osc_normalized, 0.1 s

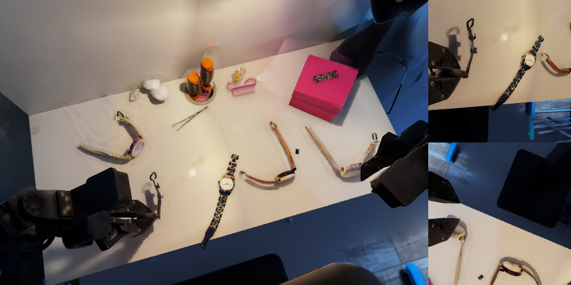R 224 -310 89, -4 10 -99, 93 38 0, 22. L 275 118 53, -4 -50 -87, -100 0 5, 11. Camera 163 13 698, 33 -9 -94, -27 -96 0

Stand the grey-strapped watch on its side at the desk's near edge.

[0.000, 0.000, 0.000, 0.000, 0.000, 0.000, 0.57, 0.001, 0.000, -0.026, 0.000, 0.000, 0.000, 1.00]
